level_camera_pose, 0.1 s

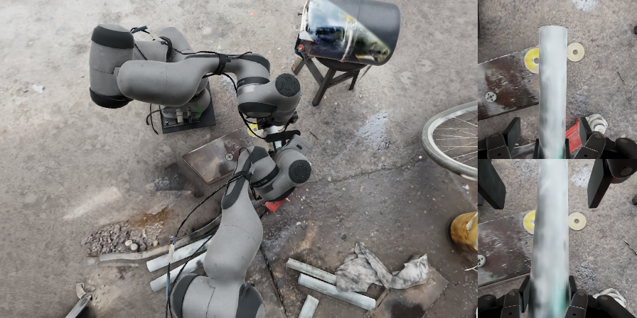R 145 1251 327, -8 91 41, 98 0 18, 47. L 132 1182 400, 0 100 0, 98 0 17, 71. Camera 1465, 0 97 23, 100 0 0
R536813332492591541598500518047 L533795350500600500598500517071

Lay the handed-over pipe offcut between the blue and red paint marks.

R536812332492591542598500518007
